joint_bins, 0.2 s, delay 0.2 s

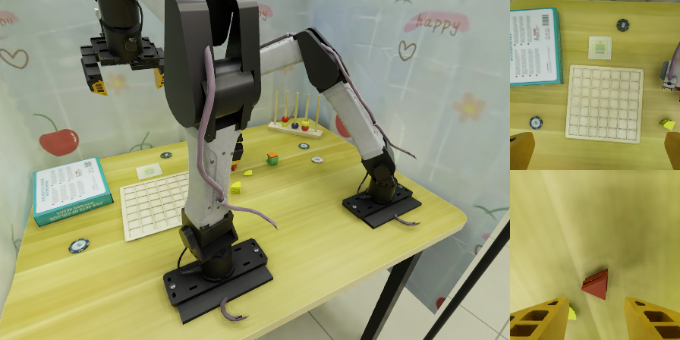R joints 41 128 105 -68 1 -34, 325 50 46, 0 -2 -100, 97 -25 0, 40. L joints 14 77 99 -84 5 12, 274 281 312, 47 2 -88, 2 -100 -2, 94. Camera -331 327 474, 73 -40 -56, -48 -88 0

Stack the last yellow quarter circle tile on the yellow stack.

128 113 99 148 127 114 109 128 128 128 128 128 128 255
